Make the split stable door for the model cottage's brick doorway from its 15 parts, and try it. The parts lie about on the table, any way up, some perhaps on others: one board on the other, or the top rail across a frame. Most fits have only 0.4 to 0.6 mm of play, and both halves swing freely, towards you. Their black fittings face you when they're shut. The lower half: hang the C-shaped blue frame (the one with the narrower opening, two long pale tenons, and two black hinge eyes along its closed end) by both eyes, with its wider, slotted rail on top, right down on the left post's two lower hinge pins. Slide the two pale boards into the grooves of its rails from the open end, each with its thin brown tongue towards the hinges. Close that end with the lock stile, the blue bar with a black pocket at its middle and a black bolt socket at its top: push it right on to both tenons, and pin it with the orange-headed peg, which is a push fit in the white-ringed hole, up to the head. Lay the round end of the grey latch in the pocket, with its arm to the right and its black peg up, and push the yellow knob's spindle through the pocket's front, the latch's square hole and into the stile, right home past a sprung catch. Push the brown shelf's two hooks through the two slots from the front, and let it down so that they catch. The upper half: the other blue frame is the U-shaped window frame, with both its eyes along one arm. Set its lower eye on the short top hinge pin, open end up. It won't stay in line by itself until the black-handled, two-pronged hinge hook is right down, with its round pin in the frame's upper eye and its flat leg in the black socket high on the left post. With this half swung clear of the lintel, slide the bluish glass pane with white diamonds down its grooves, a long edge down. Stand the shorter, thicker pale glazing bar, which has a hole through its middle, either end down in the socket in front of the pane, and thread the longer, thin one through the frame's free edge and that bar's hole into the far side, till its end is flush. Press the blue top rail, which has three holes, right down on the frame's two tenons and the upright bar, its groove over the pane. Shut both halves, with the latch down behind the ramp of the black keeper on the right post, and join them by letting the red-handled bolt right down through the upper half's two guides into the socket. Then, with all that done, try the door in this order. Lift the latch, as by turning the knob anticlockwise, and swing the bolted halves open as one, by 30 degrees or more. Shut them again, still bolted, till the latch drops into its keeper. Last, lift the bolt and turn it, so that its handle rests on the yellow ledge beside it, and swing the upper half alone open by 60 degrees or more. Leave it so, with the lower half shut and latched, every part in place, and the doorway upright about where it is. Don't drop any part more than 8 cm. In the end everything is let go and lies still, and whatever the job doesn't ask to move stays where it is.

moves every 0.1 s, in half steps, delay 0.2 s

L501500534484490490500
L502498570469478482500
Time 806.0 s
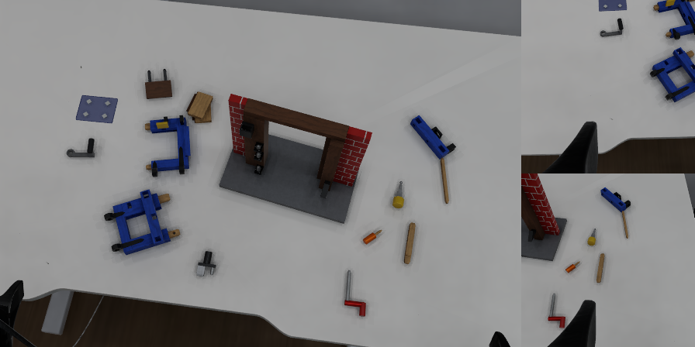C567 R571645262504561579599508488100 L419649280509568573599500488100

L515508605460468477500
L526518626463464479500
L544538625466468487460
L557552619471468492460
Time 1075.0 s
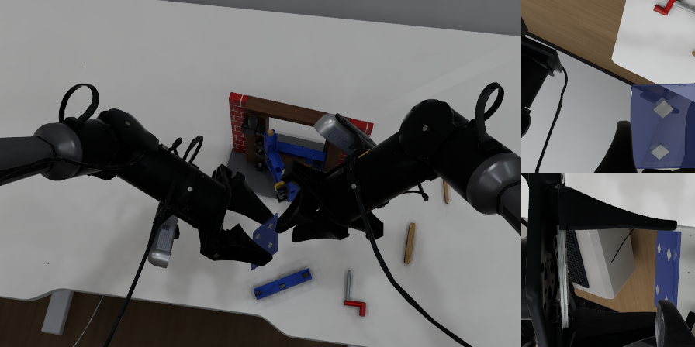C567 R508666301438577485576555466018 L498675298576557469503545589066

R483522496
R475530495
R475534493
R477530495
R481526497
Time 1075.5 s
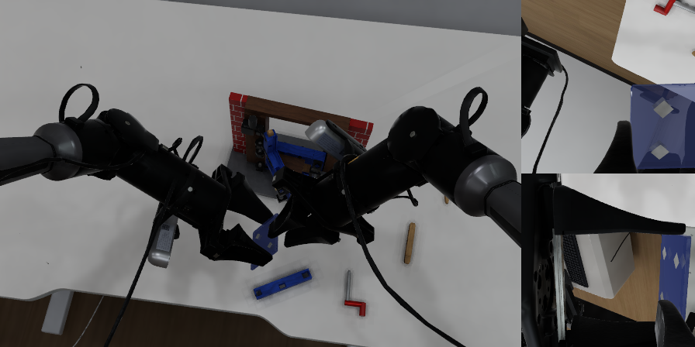C567 R504670300438577485576555467018 L498675298576557469503545589066

R488514498
R496506499
R500502498500500500482
R502502498500500500482
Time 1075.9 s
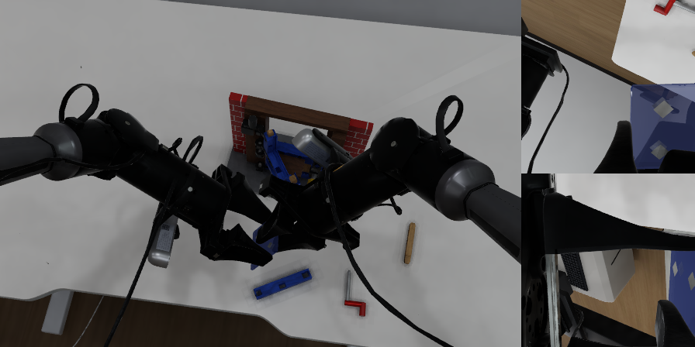C567 R502673300438577485576555467018 L498675298576557469503545589066

R502502498500500500495
hold
hold
hold
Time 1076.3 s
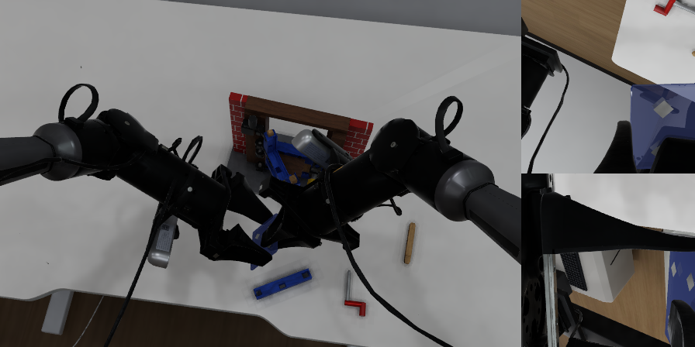C567 R502673300438577484577555467004 L498675297576557469503546589066

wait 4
L500500500500502500514
L500500502500502500512
L500500502500500500507
hold
hold
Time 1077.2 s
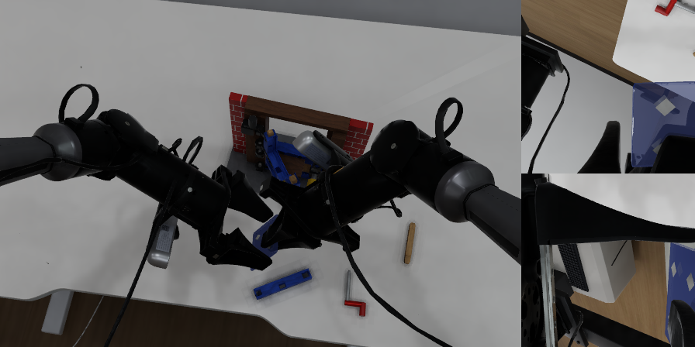C567 R502674299438577485576555466004 L498675297576557468503546589076

hold
L485490508
L468478515
L447476540500490500500
L436478561502482502500
R502496516512480488497 L421490584502470502500
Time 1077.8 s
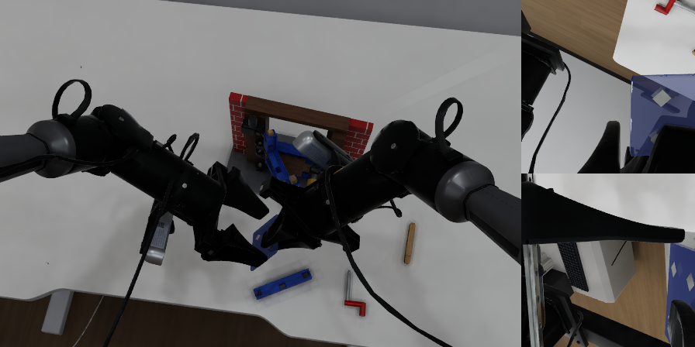C567 R502674299438577485576555466004 L494672300577556469502546589076

R504496530525462478497 L413498599500460502500
R511494549536450467497 L403502602500456502500
R518498558539446460497 L398504597500456502500
R524494573542450454497 L406504580500462502500
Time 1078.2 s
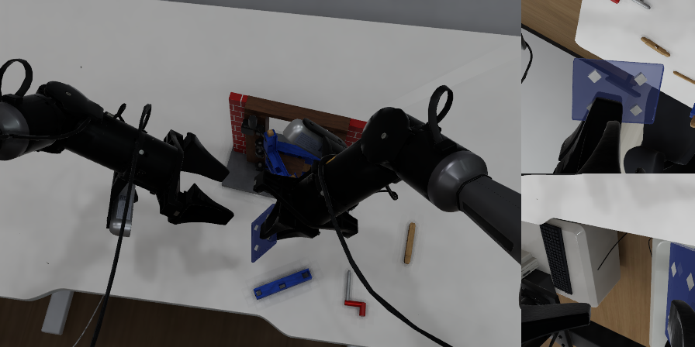C567 R501672304446583486584552486004 L481672315581557486483546587076

R528488583546454451497 L416504564500466502500
R529476595548462451497 L447502538500480502500
R531466605549466449497 L474500516500490502500
R528464597546476455497 L490500503
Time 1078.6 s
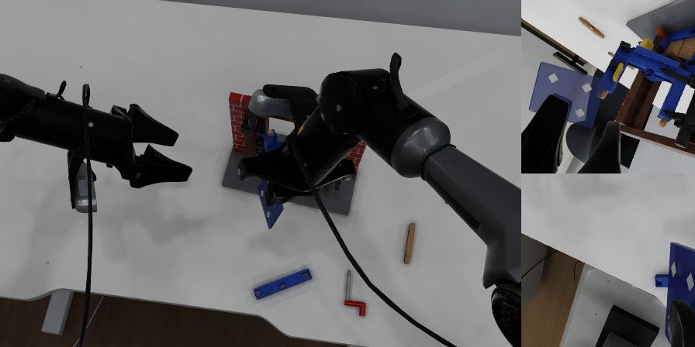C567 R503668317470595497593529522004 L467672327582557502465546582076

R526468585541484462497 L494500501
R520498554525492474497 L494500501
R512526529512498486497 L496500501
R508530513503502494497
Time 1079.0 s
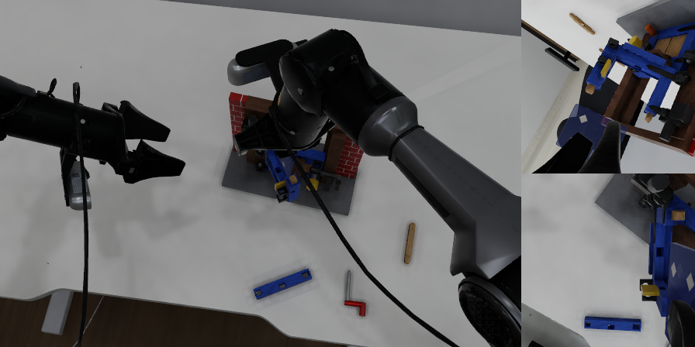C567 R505663329488598515592505538004 L467672327582557503465546581076

R503520510
R503510510
R503506508
R501506508
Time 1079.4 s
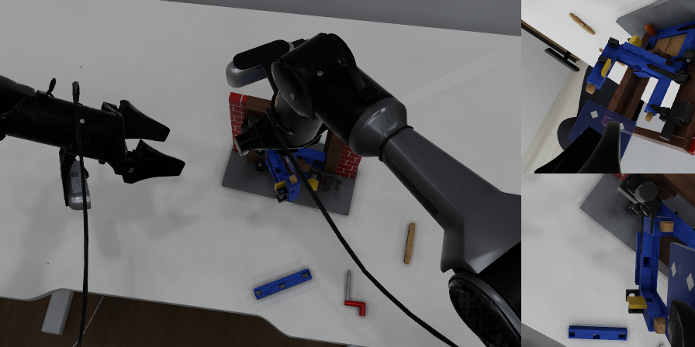C567 R506666330492598517592501539004 L467672327582558503465546582076

R501506508
R501506508
R503504504
R500502502
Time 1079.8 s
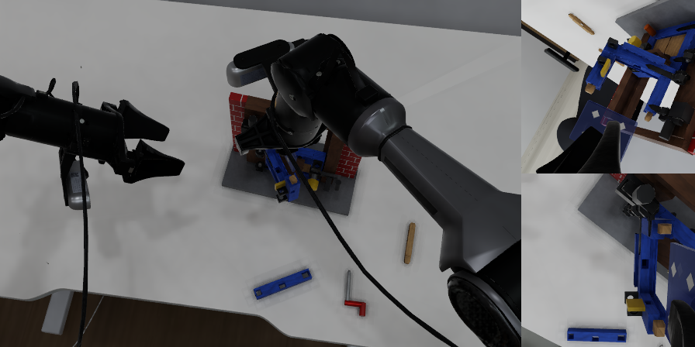C567 R506666331492598517593500538004 L467672327582558503464546582076

hold
hold
hold
R500504500502500500506
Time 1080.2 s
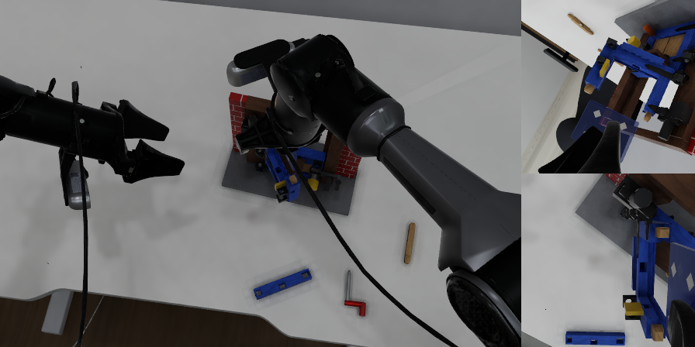C567 R506667331493598518593500538004 L467672327582558503464546582076

R500510500
R500512500502498502500
R498512500
R498508500
R498506500
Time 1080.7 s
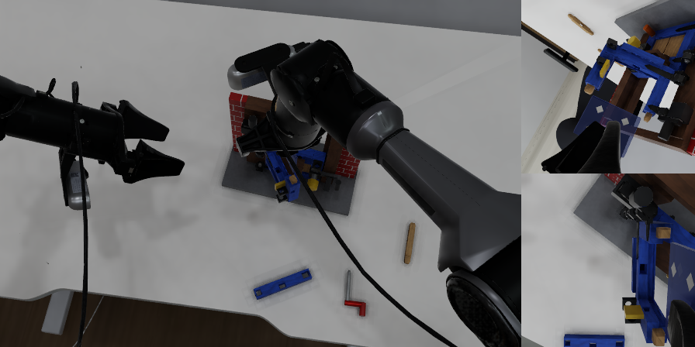C567 R506669331493598519593499538004 L467672327582558503464546581076

R498504500
R498504498
R498506498
R500508498
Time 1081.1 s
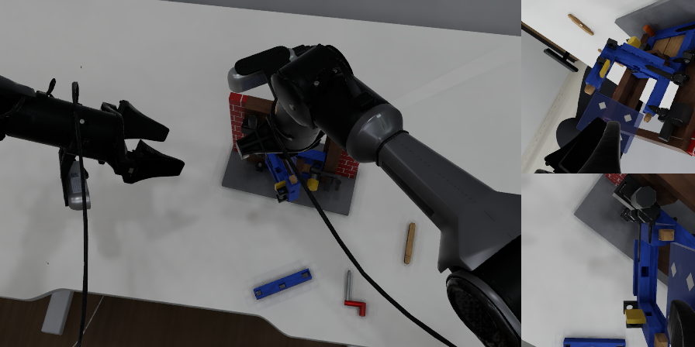C567 R506670332492598519593500538004 L467672327582558503464546581076

R500506500
R498506500
R498506498
R498504498
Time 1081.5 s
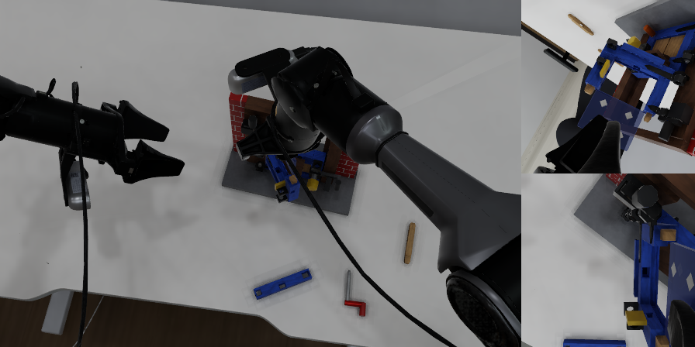C567 R506671332492598519593500538004 L467672327582558503464546581076

R500508498
R500512500
R500510500
R498506498
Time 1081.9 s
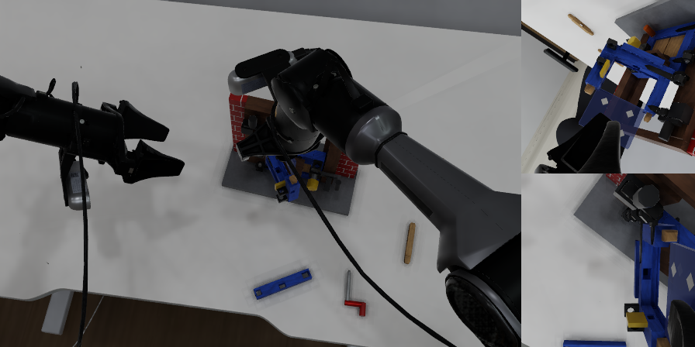C567 R506671332492598520593500538004 L467672327581558503464546581076

hold
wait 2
R500512500
R500522500
R500530500
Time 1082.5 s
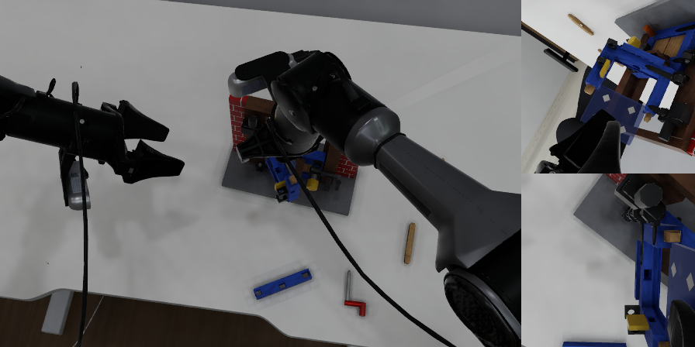C567 R506673332492598519593500538004 L467672327581558503464546581076

R500532500
R500532500
R500532500
R500534500
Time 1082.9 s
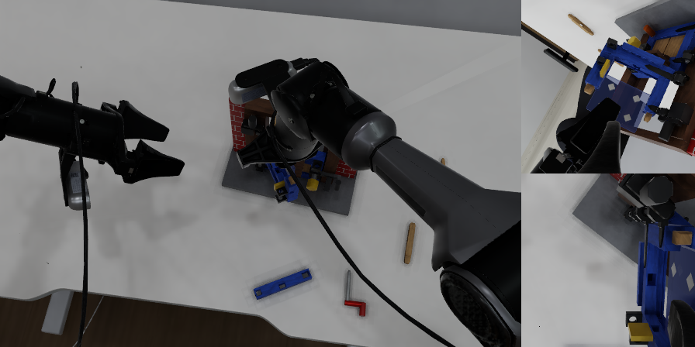C567 R506677331492598520592500538004 L467672327581558503464546581076

R500536500498500498500
R502526500
R502514500
R502504500
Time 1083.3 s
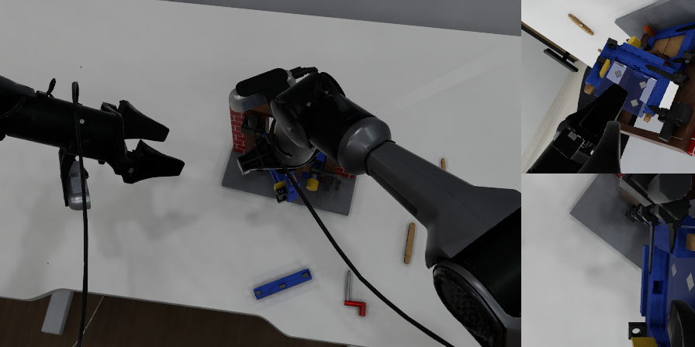C567 R506682332492598519592500538004 L467672327581558503464546581076

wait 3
R502502500500500500514
R502502500500500500511
R502502500500500500506
hold
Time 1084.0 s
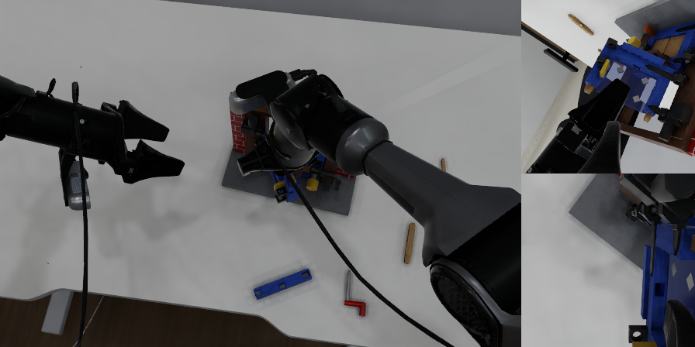C567 R506683331492598519592500539015 L467672327581558503464546581076

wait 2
R502482498
R501464494
R503448492
R503436490
R501448492
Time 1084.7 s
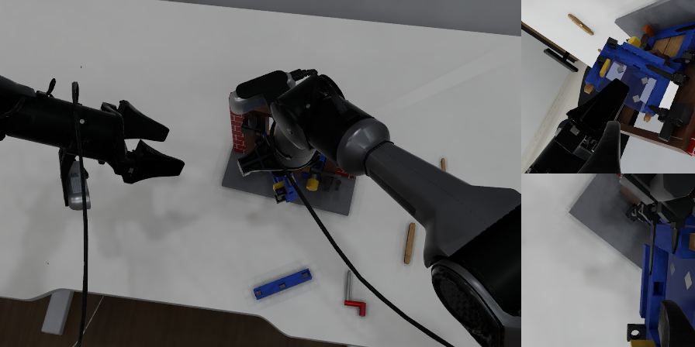C567 R506682331492598519592500538015 L467672327581558503464546581076

R497464494
R495478497
R496482499
R496484499
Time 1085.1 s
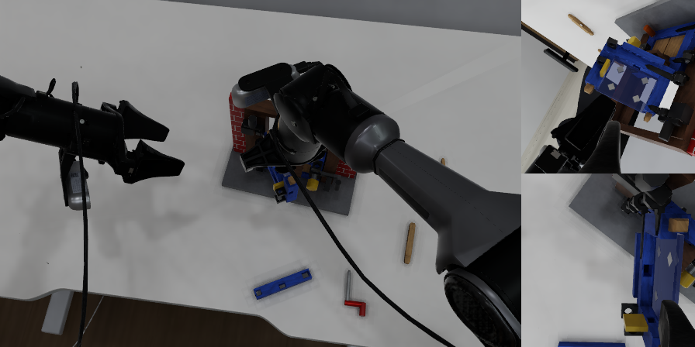C567 R507676330493598519592499538015 L467672327581558503464546581076

R494484499
R494486499
R496490499
R498496498
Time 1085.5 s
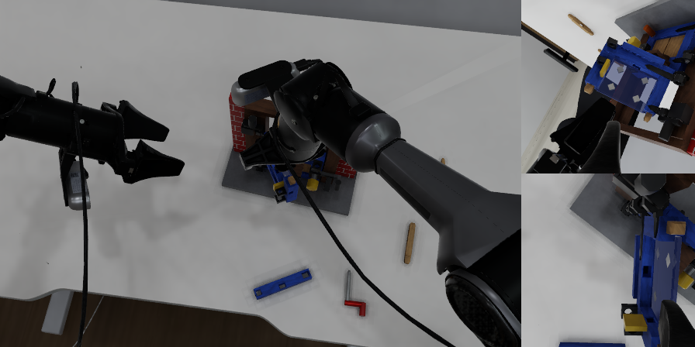C567 R507675331492598520592500538015 L467672327581558503464546581076

hold
hold
hold
hold
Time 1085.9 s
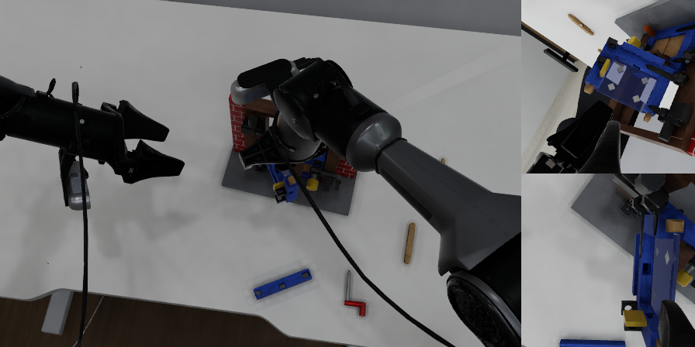C567 R507674330493598519592499538015 L467672327581558503464546581076

R510476517507504505500 L509504495506510501500
R523450533511510509500 L519506489515520504500
R537422547518516512500 L526508486521530505500
R550406558522520513500 L530510486525534507500
R558400557524520513500 L531510488525534507500
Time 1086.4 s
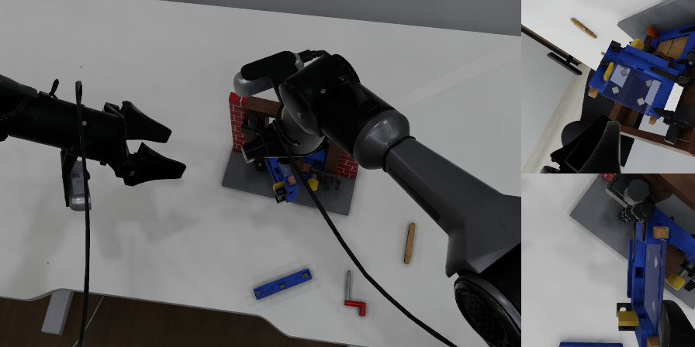C567 R508670333491597523593500537015 L468672326581559501468543584076

R562398552524522513500 L531510490525532505500
R563402544524520513500 L531510490525532505500
R564406540522520511500 L531510490527534504500
R557420532519518509500 L531510490527534504500
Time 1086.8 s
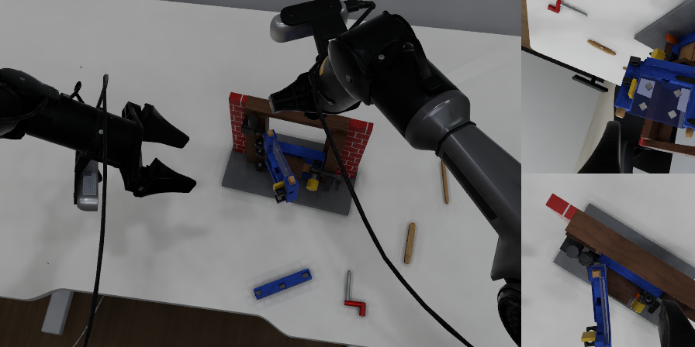C567 R518651342486591539596504526015 L473674323579561494484530594076

R550430525517516508500 L531510490527534502500
R532460514511510505500 L531510490527534502500
R519482509505506503500 L531510488527534502500
R511496507 L531510488527534502500
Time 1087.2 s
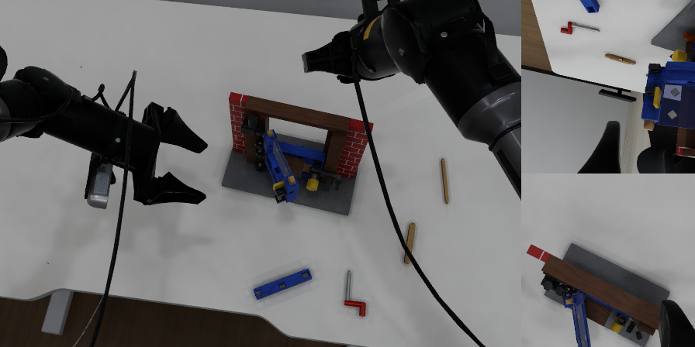C567 R525639346485586548598506520015 L477675320576564489499519598076

R507500505 L531510488527534502500
R507500505 L529510490526534500500
R505500505 L529510490526534500500
R505500503 L529510490526534500500
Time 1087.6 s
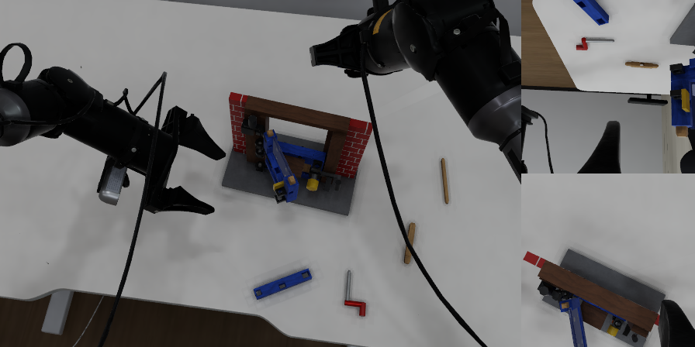C567 R526638346486586549598506519015 L481677317573567483519505598076

L531510490526534500500
L529508492526534500500
L529508492526534500500
L529508492526534498500
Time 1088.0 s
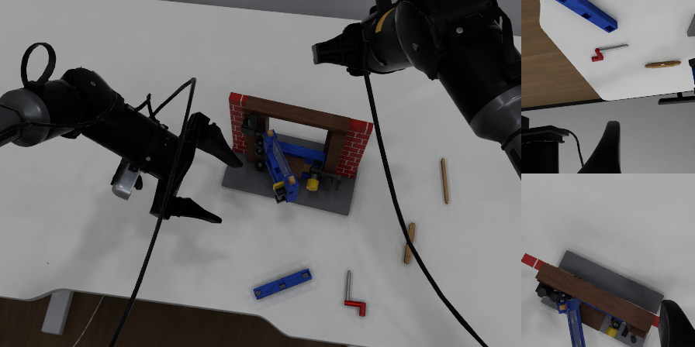C567 R527638346486586550598506518015 L485678315570569479534494594076

L529508492526534498500
L529506492526534498500
L529506492526534498500
L529506492528534498500
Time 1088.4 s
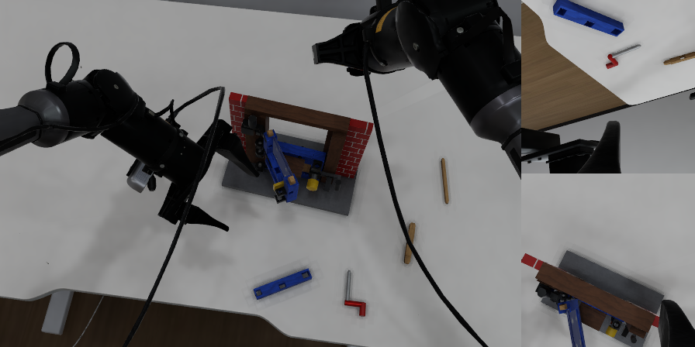C567 R527638346486586550598506518015 L489679313565572475551482584076

L529506492528534498500
L529506492528534496460
L529506492526536496460
L531506492526536496468
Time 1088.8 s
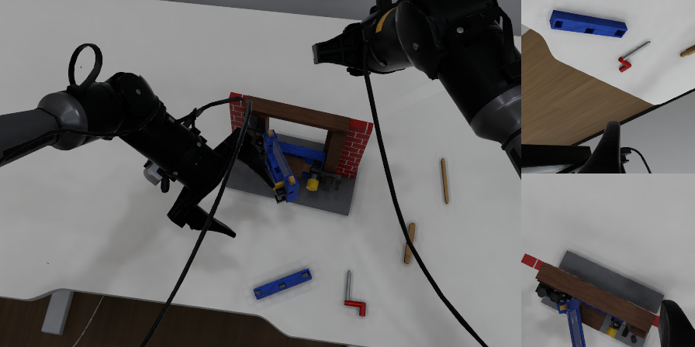C567 R527638346486586550598506518015 L493679311562574474563473572069

L531506492526536496487
L531504490526534496500
L531504490527534494500
L531504490527534494500
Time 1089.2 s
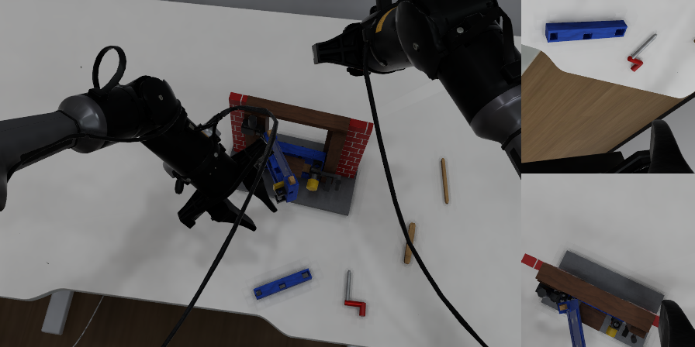C567 R527638346486586550598506518015 L497680308557577471576463554030

L531504492527536494500
L533504491525536494500
L533504489525536494500
L533504487525534494500
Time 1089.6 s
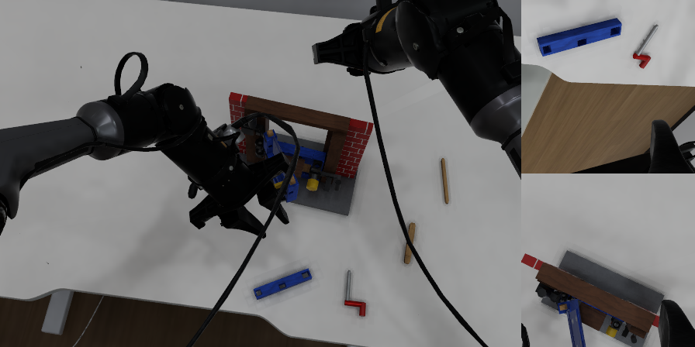C567 R527638346486586550598506518015 L501681306555579471582456537030

L533502487525534494500
L533502489525534492500
L533502489525536492500
L533502489525536492500
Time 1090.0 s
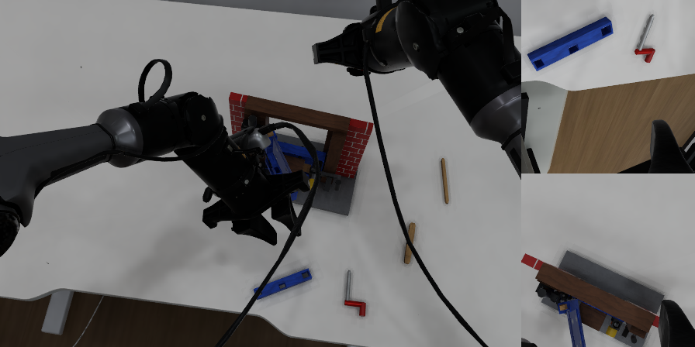C567 R527638346486586550598506518015 L506681303551581471586451514030

L535502487525536492500
L535502487525536492500
L533502489525536492500
L533504489525536492500
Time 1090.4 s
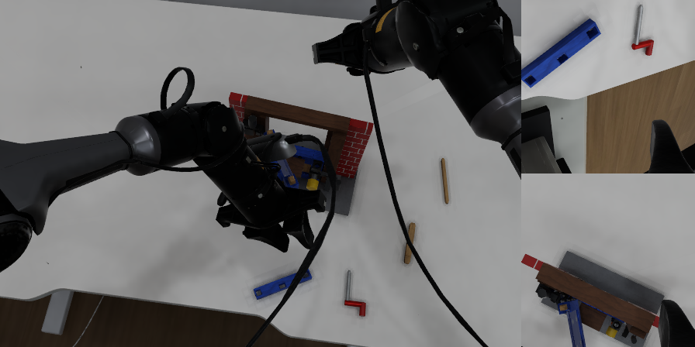C567 R527638347486586550598506518015 L509681300548582470585448495030

L531504492525536492500
L531506492525536492500
L529506494525536492500
L530508498525536492500
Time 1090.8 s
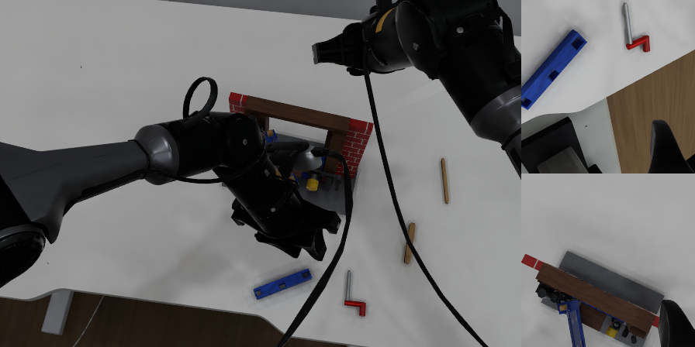C567 R527638347486586550598506518015 L514682298545585471580448471030

L528510500525536492500
L529510502525536494500
L527512502525536494500
L527512504523536495500
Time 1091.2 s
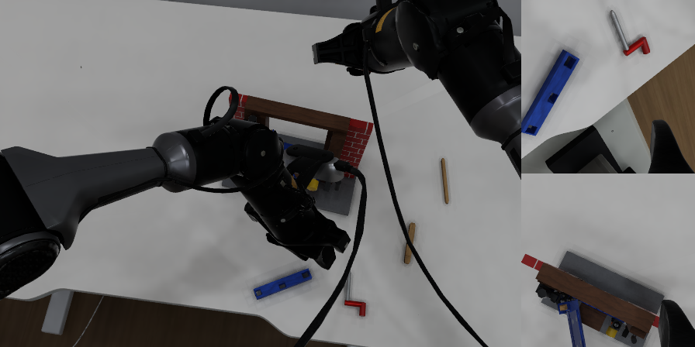C567 R527638347486586550598506518015 L517683297542586472573450453030

L525512505523538495500
L525512507523538495500
L525514505524538497500
L519510503516526498500
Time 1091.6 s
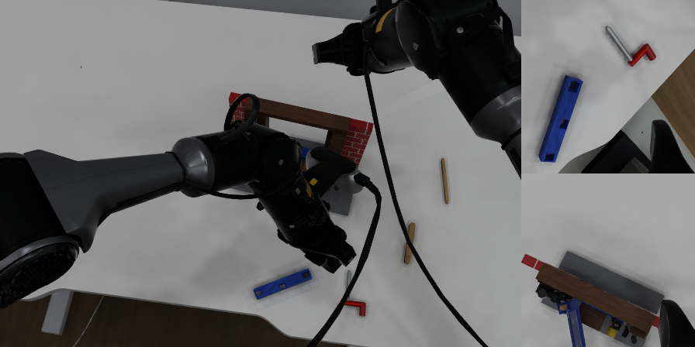C567 R527638347486586550598506518015 L520685297539589475562455436030

L514504500510516499500
L510500501506508497500
L510498501504506497500
L510498501504506497500
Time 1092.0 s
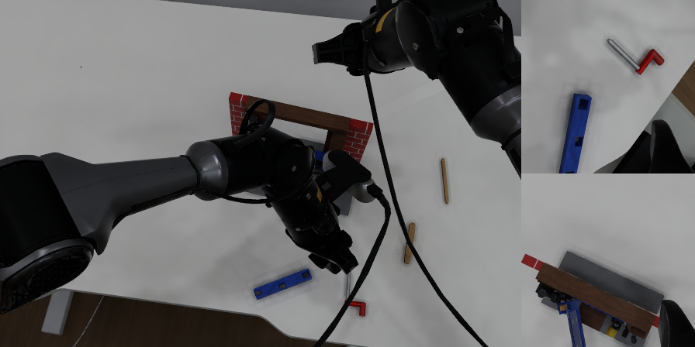C567 R527638347486586550598506518015 L521687297536590477553460426030

L508498501502506498500
L506500501
L504500499
hold
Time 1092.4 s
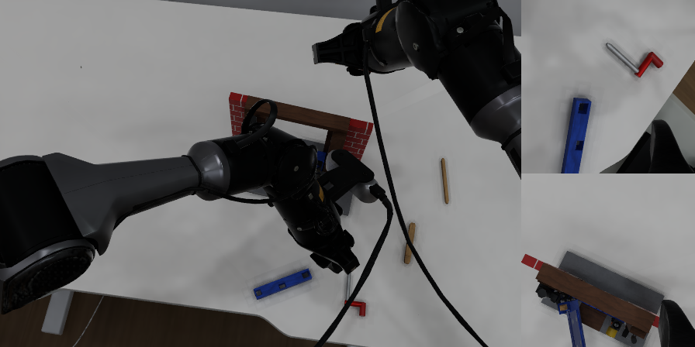C567 R527638347486586550598506518015 L522686298536590477552460424030

L506504499506510499500
L510510501512522498500
L512514502518530500500
L513516504520534499500
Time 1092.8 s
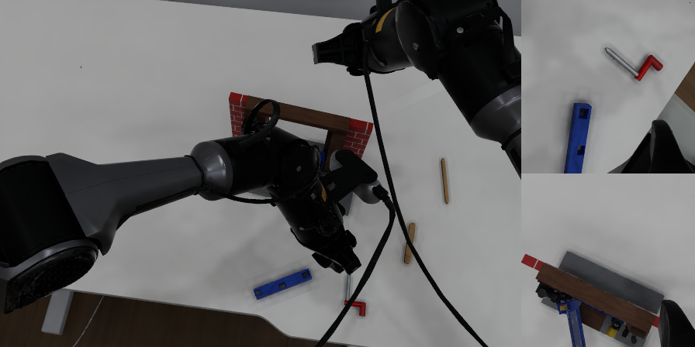C567 R527638347486586550598506518015 L524687298536591478547462421030

L513516504518534500500
L513516504518534501500
L513516504518532501500
L513514504518532501500
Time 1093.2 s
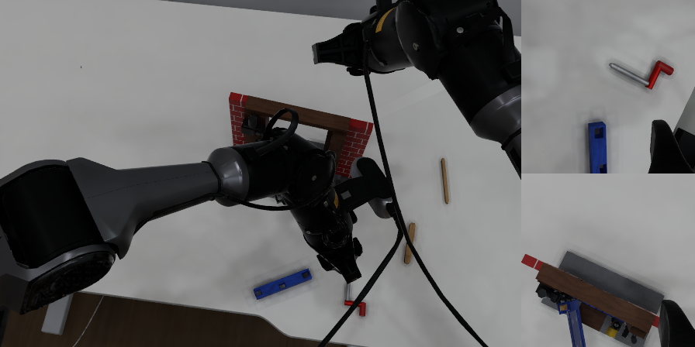C567 R527638347486586550598506518015 L527689298533593481531470410030

L513514504518534501500
L513514506518534501500
L513516506518534501500
L511516507518534501500
